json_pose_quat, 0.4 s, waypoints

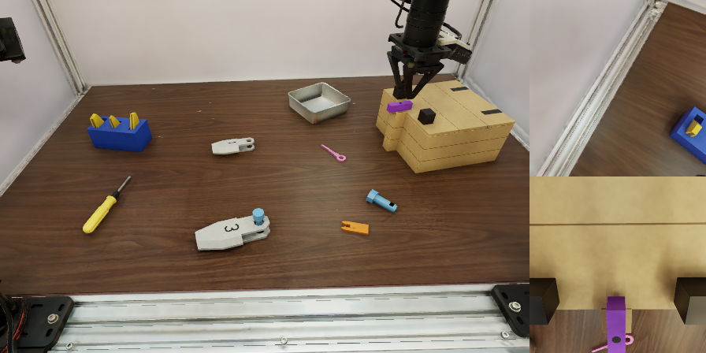R 381 -260 146, 1 1 -100, -98 -18 -1, 32. L 324 476 249, 63 36 -68, 46 -89 -4, 88. Camera -215 10 454, 75 1 -66, -1 -100 -3
{"right": {"position": [0.381, -0.260, 0.146], "rotation": [0.004, -0.768, 0.640, -0.001], "gripper": 0.032}, "left": {"position": [0.324, 0.476, 0.249], "rotation": [0.114, -0.893, -0.211, -0.381], "gripper": 0.088}}

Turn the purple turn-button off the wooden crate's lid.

{"right": {"position": [0.383, -0.255, 0.113], "rotation": [0.000, -0.770, 0.638, 0.003]}}
